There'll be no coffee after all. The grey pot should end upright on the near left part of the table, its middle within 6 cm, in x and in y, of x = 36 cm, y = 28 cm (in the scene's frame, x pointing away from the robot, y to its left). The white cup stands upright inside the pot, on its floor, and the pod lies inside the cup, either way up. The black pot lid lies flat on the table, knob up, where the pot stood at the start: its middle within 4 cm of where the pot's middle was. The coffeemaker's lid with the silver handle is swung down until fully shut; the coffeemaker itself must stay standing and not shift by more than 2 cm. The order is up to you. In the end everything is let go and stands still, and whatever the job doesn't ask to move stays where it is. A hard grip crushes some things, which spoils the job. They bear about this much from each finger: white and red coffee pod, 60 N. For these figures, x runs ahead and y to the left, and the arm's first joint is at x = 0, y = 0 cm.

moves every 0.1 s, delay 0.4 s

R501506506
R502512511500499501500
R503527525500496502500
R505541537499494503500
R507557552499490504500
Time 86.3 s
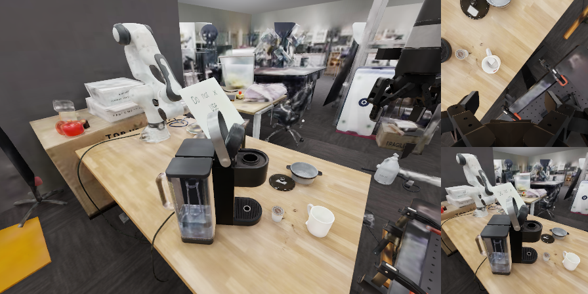C530 R606545356500600498600500494085

R509569562499488505500
R510578569498485506500
R511582573498483507500
R511585575498481508500
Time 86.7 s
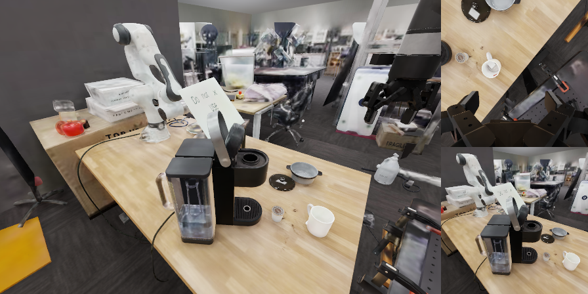C530 R607551363498600498600502497085

R511586575498480509500
R511587576498479509500
R511587575498479510500
R511586576498479509500
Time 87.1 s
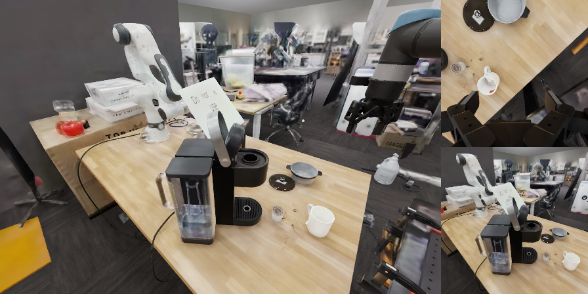C530 R609569380493600497599507510085

R511586576498480509500
R511582573499482508500
R510578570499484507500
R509569561499487506500
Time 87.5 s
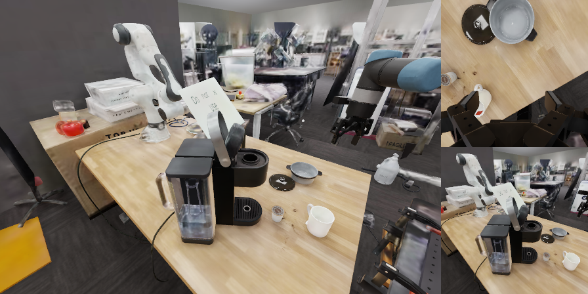C530 R612589399486599494595515527085

R508561553499490505500
R506548541499493504500
R505538532499495503500
R503525520499497502500
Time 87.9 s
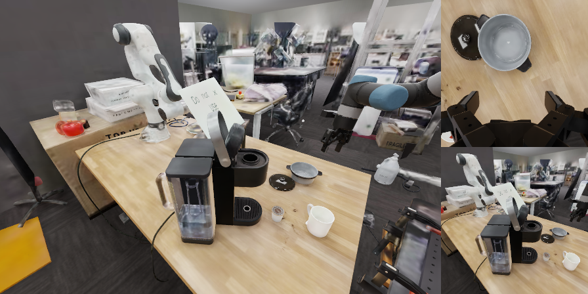C530 R614608416481598490589521540085

R502516512
R501509506
R501505502
R501503501
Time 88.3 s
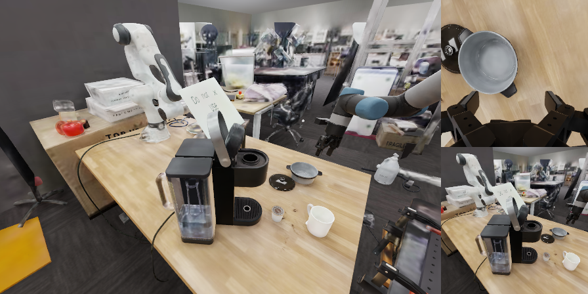C530 R615619426479597489586524545085

R501502500
R501502500
hold
hold
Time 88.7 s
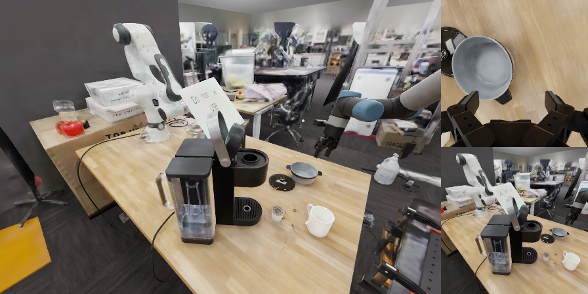C530 R616621428479597488585524546085

hold
hold
hold
R495504504500500500460
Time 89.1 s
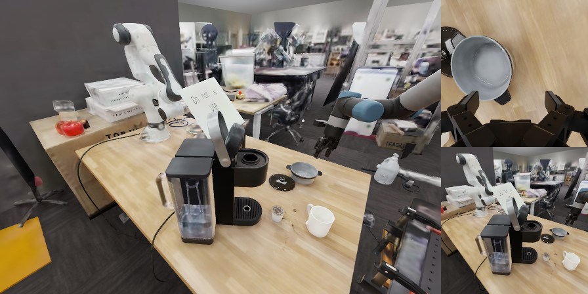C530 R616621428479597488585525546085

R491508508500499500460
R485520511500499500460
R481530513501498500490
R481535510501498500469
R484537506501499500484
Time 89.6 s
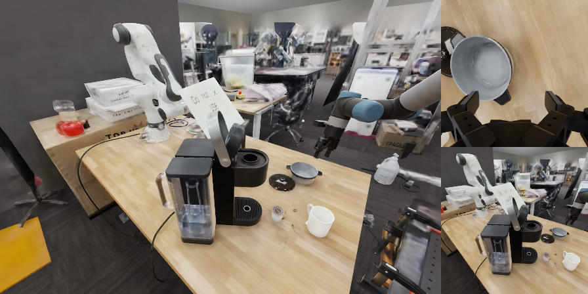C530 R616622428478597488585525546085

R487534502500499500495
R490529499500500500495
R492523498
R494519498
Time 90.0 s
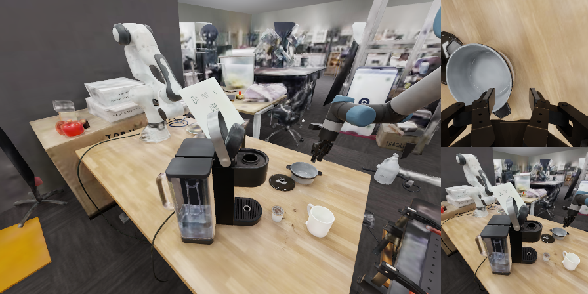C530 R612629431479597488585525547045

R495513498
R497508498
R497505498
R498503499
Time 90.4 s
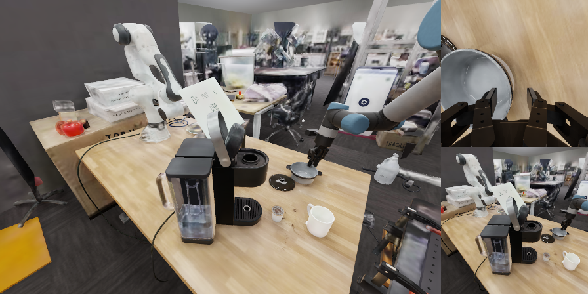C530 R610635431479597488585525547040

R498502499
R498501499
R498501499
hold
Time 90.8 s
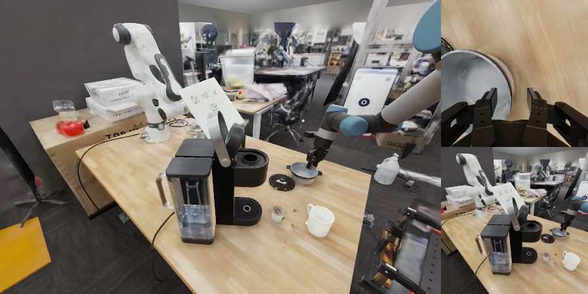C530 R609637431479597488585525547040

hold
hold
hold
hold
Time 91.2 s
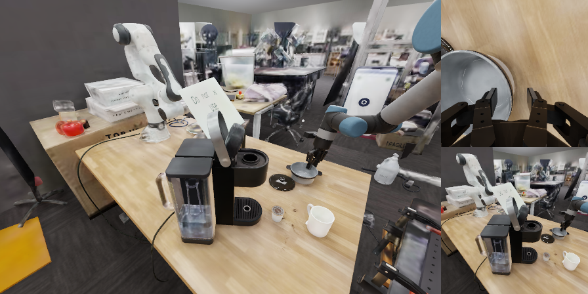C530 R609638431479597488585525547040

hold
R501500500500500500460
R501500500500500500460
R501500500500500500460
hold
R501500500500500500474
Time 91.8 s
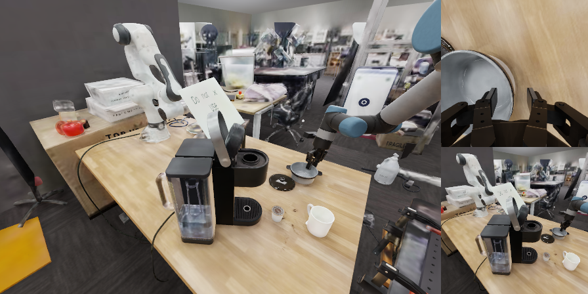C530 R609638430479597488585525547040

R501500500500500500489
R501499500500500500493
R500499500500500500493
R502491501500500500493
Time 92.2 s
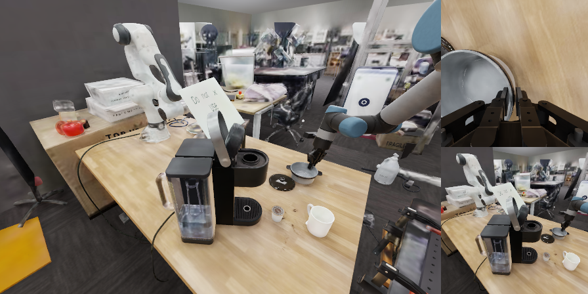C530 R609638430479597488585525547008

R504483502
R502463500
R500446498501501500493
R483438485501503499493
R468435472501504499493
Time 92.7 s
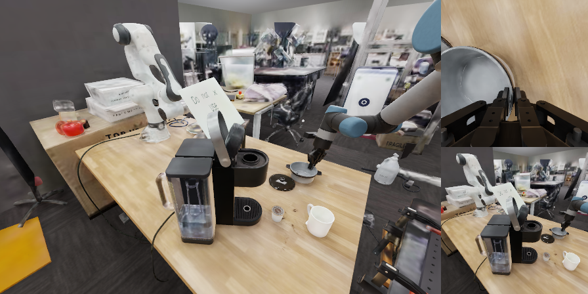C530 R609637430479597488585525547008

R447445455501505500493
R431457443500506500493
R421471433500507500493
R415481427500508500493
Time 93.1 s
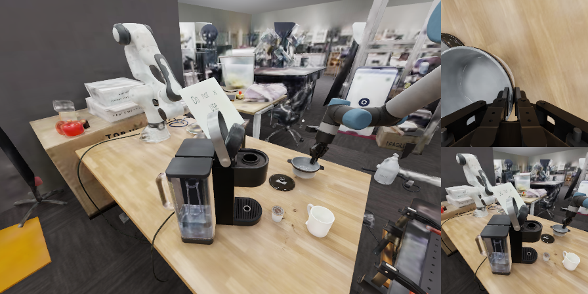C530 R608625428479597488585524546008

R416488421500508500493
R418492416501509500493
R426495409501509500493
R433496403501509500493
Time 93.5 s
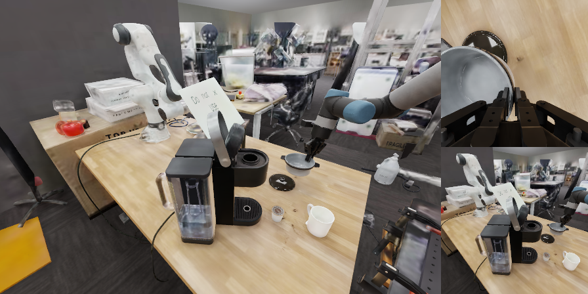C530 R592616415478597489588524541008

R445496397501509500493
R454497392501509501493
R467497388500509501493
R477497385500509501493
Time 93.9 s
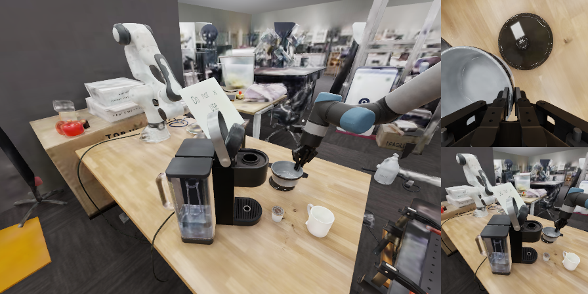C530 R573615394478597491591524535008

R487500383500509500493
R493503383501509500493
R498513387501508500493
R500522391501508500493
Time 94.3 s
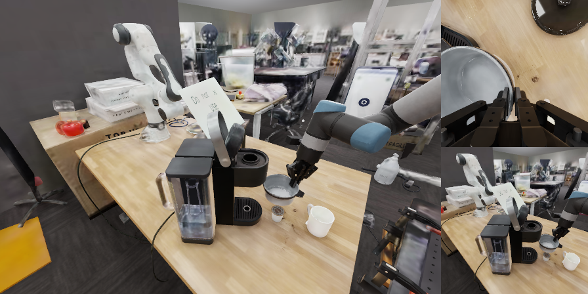C530 R562615368477597492593524528008

R501535408501506500493
R501544424501505500493
R501547446500504500493
R501547463500503500493
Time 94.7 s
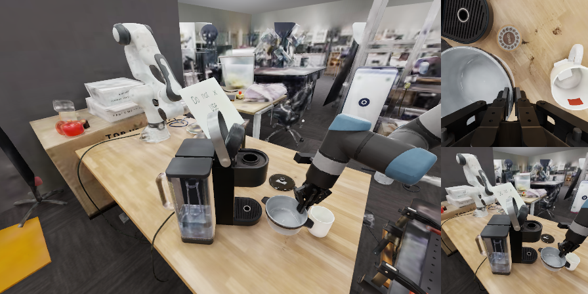C530 R560617340477597494595524521008

R501541478
R501536487
R500528493
R500522496
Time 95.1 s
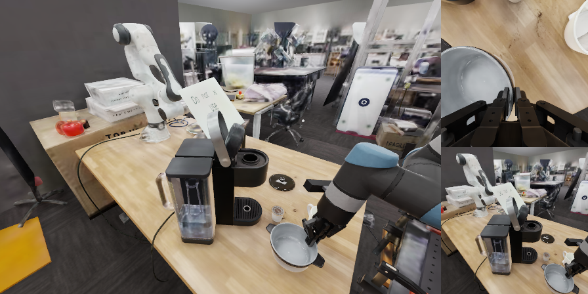C530 R560627323477597495596524517008

R500515498
R500509499
R500505499
R500503500
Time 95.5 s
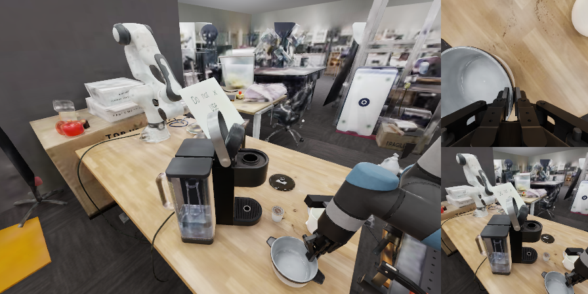C530 R561635320476597495596524516008

R500501500
hold
hold
R500500500500500500533
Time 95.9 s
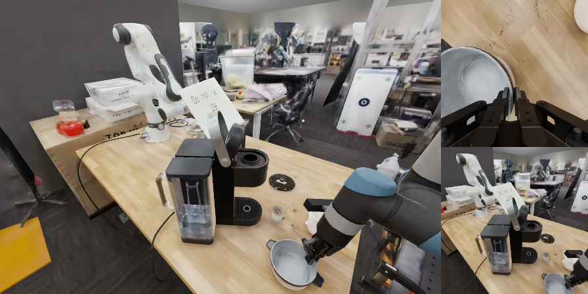C530 R561637320476597495596524516008

R500500500500500500533
R500500500500500500533
R500500500500500500533
R499500500500500500522
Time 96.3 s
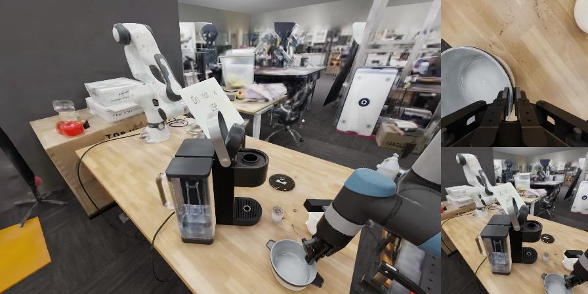C530 R561638320476597496596524516008

R499500499500500500507
hold
hold
hold
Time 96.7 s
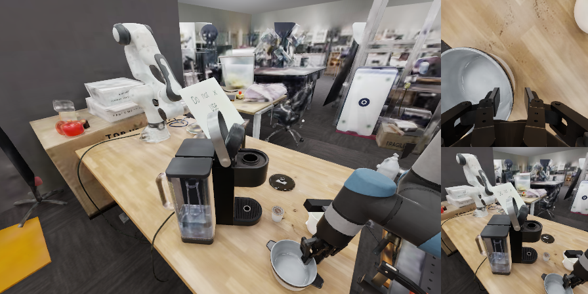C530 R561638320477597496596524516041

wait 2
R502491501
R505482502
R507461504501498500500
R508442507501496501500
R499422515503491501500
R490407522504486501500
R479398530506480501500
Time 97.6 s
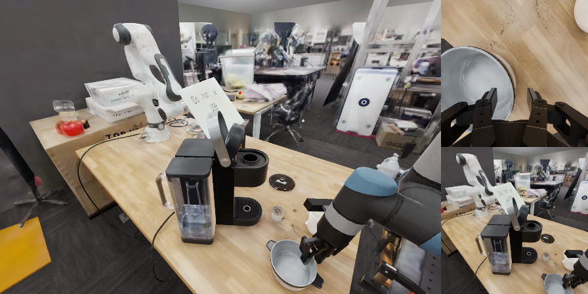C530 R561635320477597496596524516040

R470393535507476501500
R464392539509472501500
R460392541509470501500
R457393543510467501500
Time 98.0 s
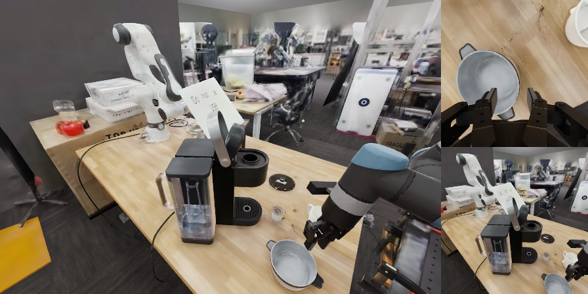C530 R560617324477597496594524524040

R454394543511465501500
R453394544511464501500
R452395544511463501500
R449397545511462501500
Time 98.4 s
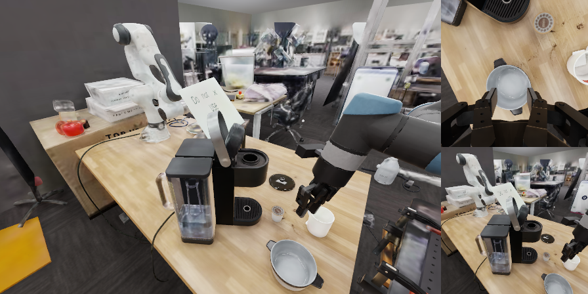C530 R551592334477597497585522547040

R447399545511462501500
R442404546511463501500
R437408547511464501500
R428418548510465501500
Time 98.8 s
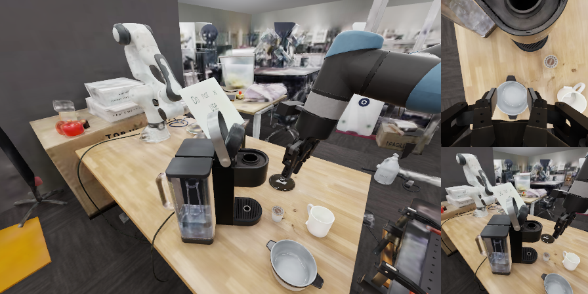C530 R539567345477597499567517572040

R420427548510467501500
R414445546509470501500
R410460543508473501500
R416479536506478501500
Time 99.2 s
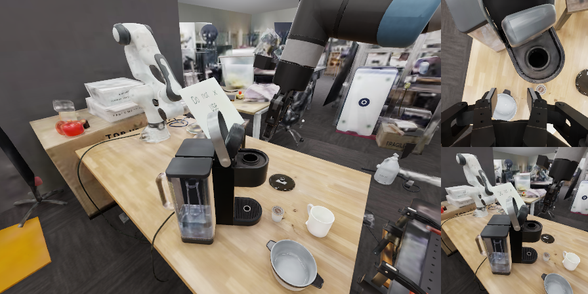C530 R525544356476597500542510590040

R422493530505482500500
R438502521504487500500
R452507515503491500500
R468506509502494500500
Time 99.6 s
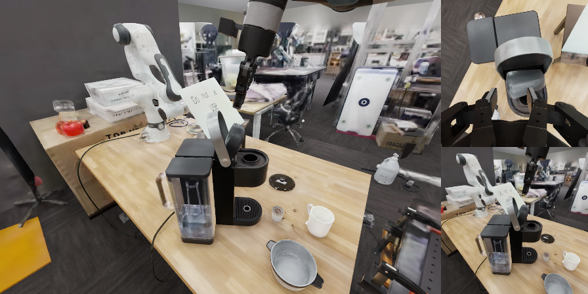C530 R504531367475597501518503598040

R481505506501497500500
R490503503
R495502502
R498501501
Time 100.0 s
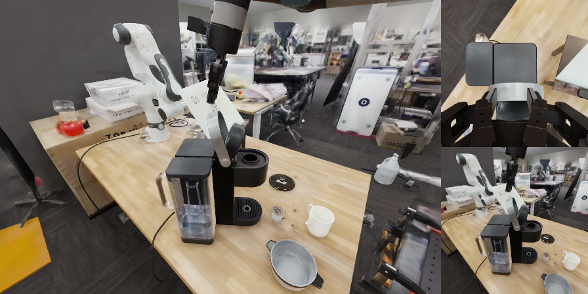C530 R490531372474597502509500600040

hold
hold
hold
hold
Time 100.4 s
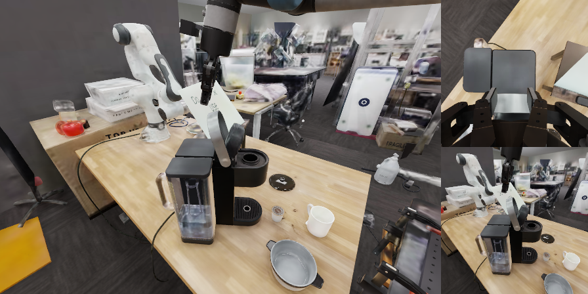C530 R487532373474597502507500600040

R494506501
R488513502
R481527504
R476540505
R482548504
R490552502
R509538500
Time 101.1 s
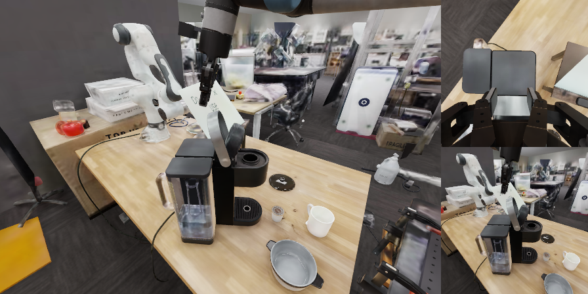C530 R485534374475597502507500600040

R525523498
R541506497
R553492497
R562489496
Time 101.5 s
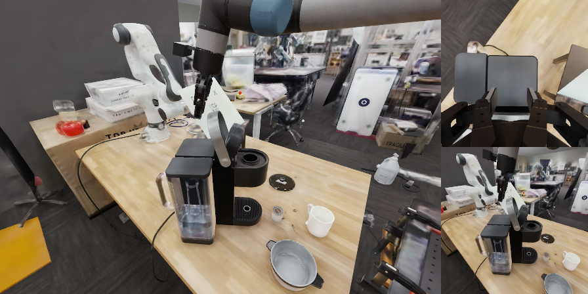C530 R481545374474597502507500600040

R567489496
R569496495
R570503495
R568513495
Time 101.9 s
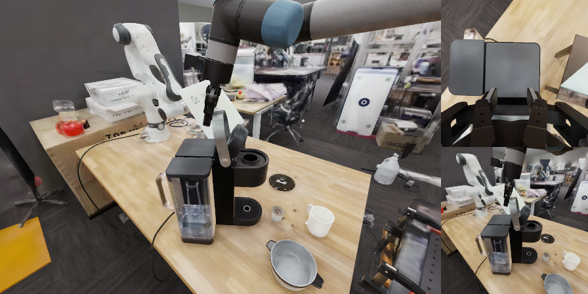C530 R491547374475597502506500600040

R566521495
R561531495
R556539496
R546542496
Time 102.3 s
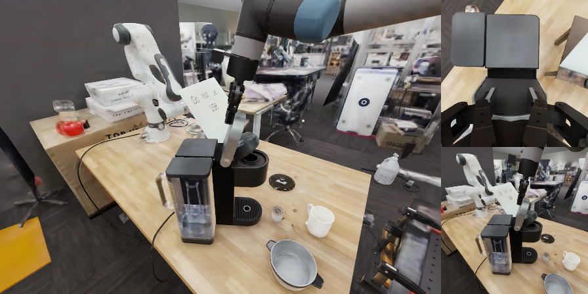C530 R507547373475597502507500600040

R537543497
R527538498
R520532498
R513525499
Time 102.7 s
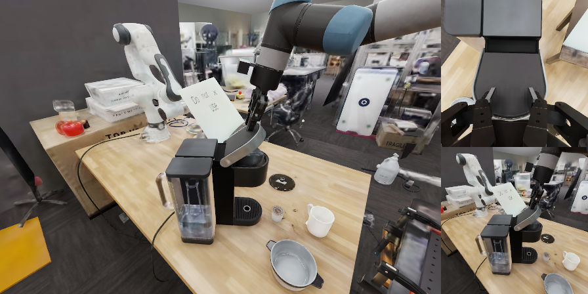C530 R521555372475597502507500600040

R509520499
R506512499
R504507500
R503504500
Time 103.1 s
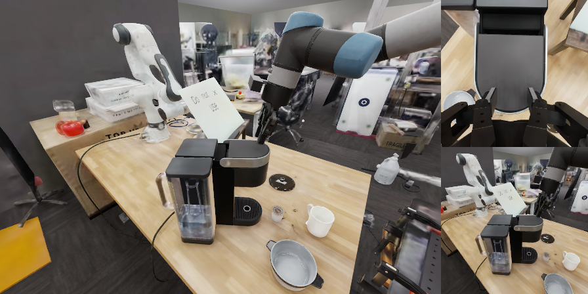C530 R527564371475597502507500600040

R502502500
hold
hold
hold
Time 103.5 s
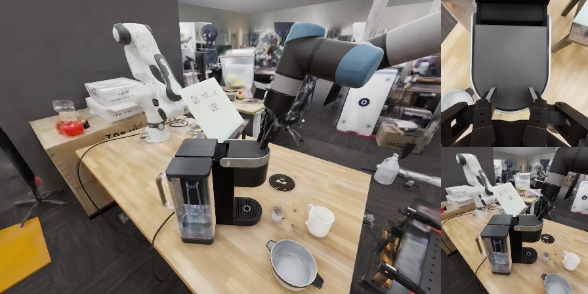C530 R529567371475597502507500600040

hold
hold
hold
hold
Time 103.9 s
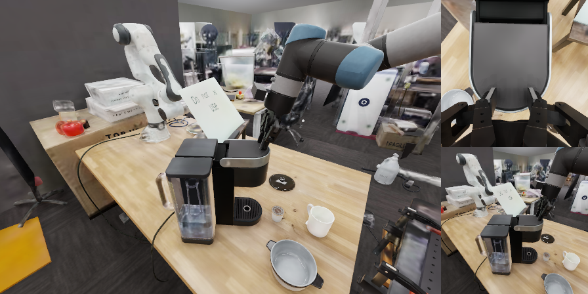C530 R529568371475597502507500600040

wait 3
R503491500500501500500
R507483500500502499500
R519485503499504499500
R531490506499506498500
R545514512498511496500
R556537518498515495500
R561561529497521493500
R562576538496525491500
